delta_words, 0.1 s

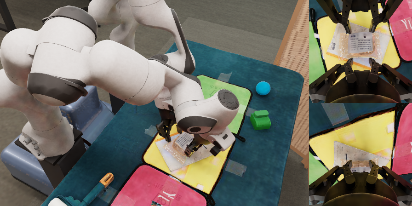R 150 861 588, -17 97 16, -71 -1 -70, 59. L 77 870 661, 20 96 -22, -72 -1 -70, 55. Camera 904, 0 72 69, 100 0 0

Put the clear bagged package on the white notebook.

R left 7 down 15 away 10 tipaway 2 cw 1 tipleft 2 open 1 L right 16 up 8 near 11 tipnear 1 cw 1 tipright 1 open 1
